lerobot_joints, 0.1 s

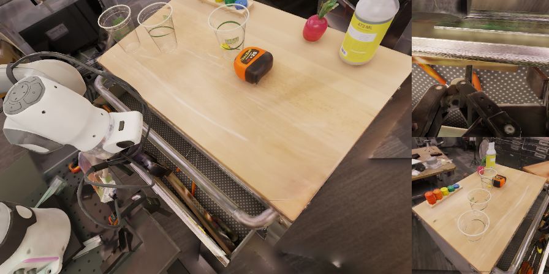R joints -64 -87 122 -166 124 116 -57, 309 -47 -95, 20 -18 -96, -3 98 -18, 66. Camera 320 -372 451, 20 46 -86, 71 -68 -20
{"j1.pos": -64.1, "j2.pos": -86.8, "j3.pos": 121.7, "j4.pos": -166.3, "j5.pos": 124.2, "j6.pos": 115.7, "j7.pos": -57.0, "grip.pos": 75}

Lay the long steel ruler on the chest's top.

{"j1.pos": -66.6, "j2.pos": -87.0, "j3.pos": 121.9, "j4.pos": -164.4, "j5.pos": 122.7, "j6.pos": 115.8, "j7.pos": -57.1, "grip.pos": 76}
